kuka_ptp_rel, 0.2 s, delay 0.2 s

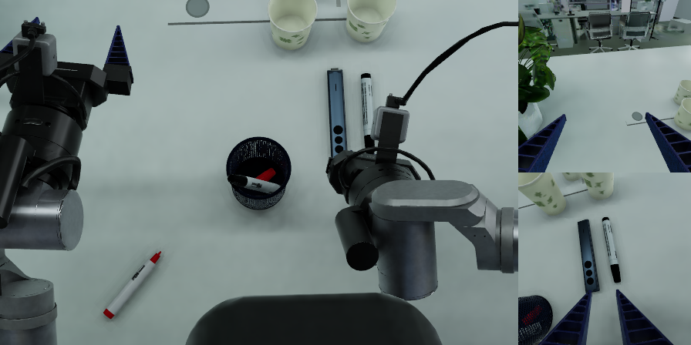R joints -58 -54 83 -117 -16 68 18, 399 -155 67, 61 1 -79, -15 -98 -13, 34. L joints -9 8 6 -115 18 43 99, 535 226 234, 95 -13 -27, -14 -99 0, 103. Camera 114 6 1129, 24 -1 -97, -3 -100 0

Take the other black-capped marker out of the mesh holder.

R: PTP_REL {A1 -1.20, A2 4.50, A3 -8.93, A4 4.19, A5 -14.06, A6 4.59, A7 5.71}
R: GRIP(34.3)
